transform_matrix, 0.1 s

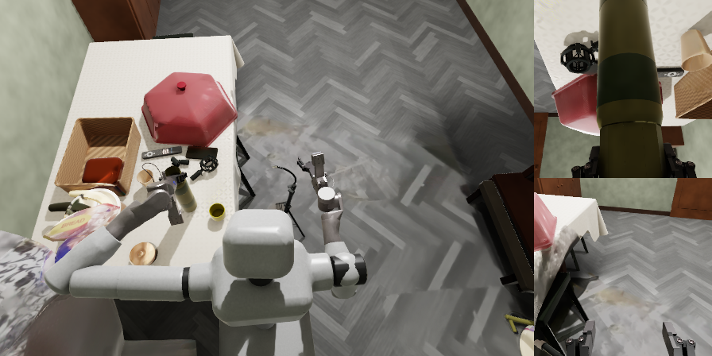R 570 -243 154, 95 13 -27, 14 -99 2, 70. L 440 313 290, 68 11 -72, -15 99 0, 63. Camera -185 -5 1349, 49 -3 -87, -8 -100 0
right matrix: 0.269 0.144 0.952 0.570 0.059 -0.989 0.133 -0.243 0.961 0.021 -0.275 0.154; gripper: 0.070
left matrix: -0.716 -0.151 0.682 0.440 -0.107 0.989 0.106 0.313 -0.690 0.003 -0.724 0.290; gripper: 0.063

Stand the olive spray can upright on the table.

left matrix: -0.716 -0.152 0.681 0.440 -0.110 0.988 0.105 0.313 -0.689 0.000 -0.725 0.285; gripper: 0.023
